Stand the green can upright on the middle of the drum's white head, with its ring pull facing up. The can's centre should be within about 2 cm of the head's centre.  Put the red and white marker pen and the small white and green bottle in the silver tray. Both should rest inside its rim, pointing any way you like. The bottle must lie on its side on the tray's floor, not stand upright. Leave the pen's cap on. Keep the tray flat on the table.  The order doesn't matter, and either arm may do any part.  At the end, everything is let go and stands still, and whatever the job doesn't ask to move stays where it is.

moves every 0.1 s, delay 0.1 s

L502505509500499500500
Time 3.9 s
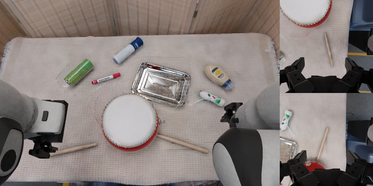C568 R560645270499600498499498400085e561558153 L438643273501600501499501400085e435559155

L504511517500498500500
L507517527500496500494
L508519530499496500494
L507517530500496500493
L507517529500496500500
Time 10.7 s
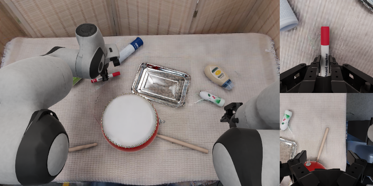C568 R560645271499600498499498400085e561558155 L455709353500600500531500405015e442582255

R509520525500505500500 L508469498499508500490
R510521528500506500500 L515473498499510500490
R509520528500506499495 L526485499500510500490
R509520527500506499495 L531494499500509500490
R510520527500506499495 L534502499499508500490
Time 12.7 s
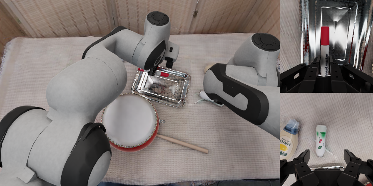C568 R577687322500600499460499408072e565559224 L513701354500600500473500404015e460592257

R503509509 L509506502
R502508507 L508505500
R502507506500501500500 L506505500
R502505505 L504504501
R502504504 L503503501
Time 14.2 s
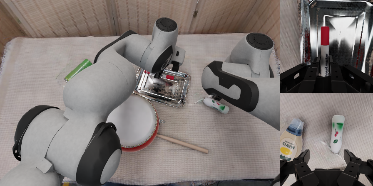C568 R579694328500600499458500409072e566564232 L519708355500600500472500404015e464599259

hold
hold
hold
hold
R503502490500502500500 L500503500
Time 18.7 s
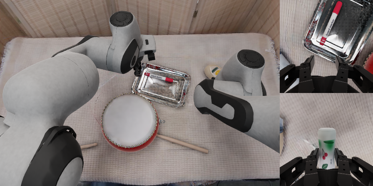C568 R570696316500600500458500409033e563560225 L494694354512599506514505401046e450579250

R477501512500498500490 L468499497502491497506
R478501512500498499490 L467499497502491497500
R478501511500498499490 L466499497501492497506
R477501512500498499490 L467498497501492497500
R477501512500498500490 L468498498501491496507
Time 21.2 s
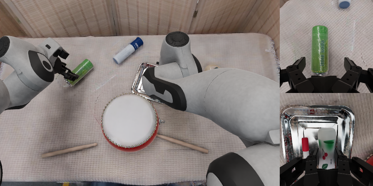C568 R526703337500600499471499404033e550573244 L421691351523593527575501434081e425568240

R496505503 L491499498500498499500
R497502502 L494499499
R497502502 L495499499500498499500
R497503502 L495500499
R497504502 L495500499501498500500
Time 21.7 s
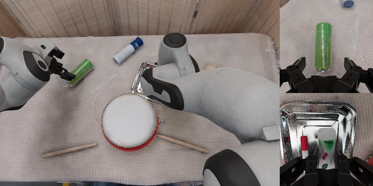C568 R524706338500600499471499404033e550575245 L417691351524593528577500436081e424568240

R499502501 L497500499
hold
L501500498
hold
hold
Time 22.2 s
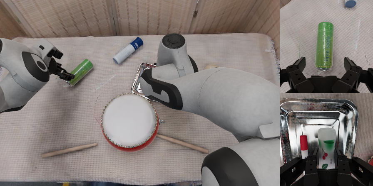C568 R524707338500600499471499404033e549576246 L416691350523593529578500437081e423568239

hold
hold
hold
hold
hold
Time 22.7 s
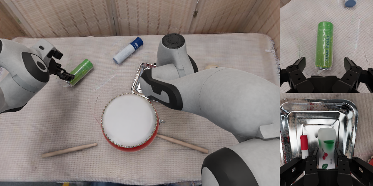C568 R524706338500600500471500404033e549576246 L416691350523593529578500437081e423569240

hold
R499504500 L502508504500502500500
R499508500 L504516508500504500500
R500511501 L506526512499504500500
R500511501 L506529514500503500500
R501505502 L504517509
R500505502 L503513507
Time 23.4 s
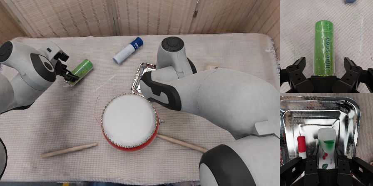C568 R524710338500600500471500404033e549577247 L419701354525593528574500433081e422574246

R500506502 L503512505
R500507501 L503513505500501500500
R500504501500499500516 L503512505
R500501502500499500516 L502507504
R500500501500500500516 L502508504
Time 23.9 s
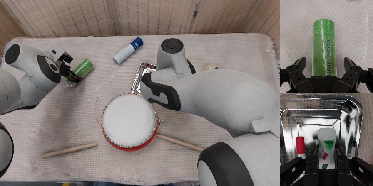C568 R524712338500600500472500404040e549578248 L420706356525593528574500432081e421578250

R500501501500500500510 L503511504
L502509504
L502507504
L501505503
L502506503500500500490
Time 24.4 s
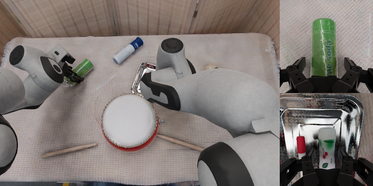C568 R524712338500600500472500404049e549578248 L421710357525593528574500433081e421581252

L502507503500500500490
L502505503500500500493
L500503502500500500460
L500501501500500500460
L500501501500500500460
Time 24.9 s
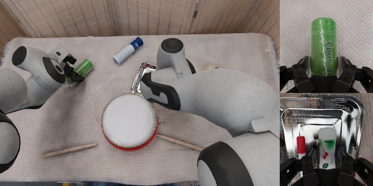C568 R524712338500600500472500404049e549578248 L422712358525593528574500433063e421582253

L500501501500500500460
L500501501500500500460
L500502501500500500460
L500502501500500500460
hold
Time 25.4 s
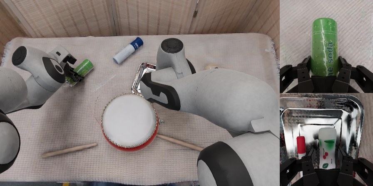C568 R524712338500600500472500404049e549578248 L422712358525593528574500433053e421582253

hold
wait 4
R500490500 L500490499497499500490
R500481500 L500479499494497501490
R503470498 L503466496490494502490
R506468496 L506460494487492502490
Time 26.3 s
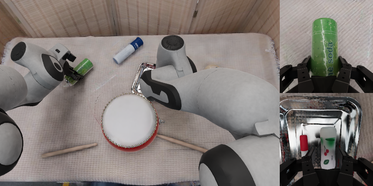C568 R524707339500600500472500404049e549576246 L422708358524594524576497435053e423580252

R512471493500500501505 L511466486485492502490
R517474492500500501505 L512471484484491502490
R521478490500500500509 L516474480484491502490
R522479490500500500506 L518473480484491503490
R522480490500500500509 L518473479485491503490
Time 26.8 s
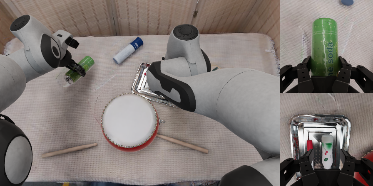C568 R531693336500600500472500404058e553568238 L429693350521598501585482451053e431574247

R524480490499500500505 L517474479485491503490
R524480489499500500508 L517474479485491502490
R523481490500500500505 L516474479485491502490
R523481490501500500509 L517474479485491502490
R523481489500500500506 L517474479485491503490
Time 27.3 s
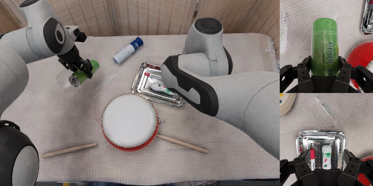C568 R544683332500600500472500404071e557562229 L440682340520595478592474472053e436571245

R523480489500500500509 L517473480485491503490
R524480490500500500505 L517473480485491502490
R521482491500500500507 L517474480485491502490
R519485491 L518475480485491502490
R510492495 L519475480485491502490
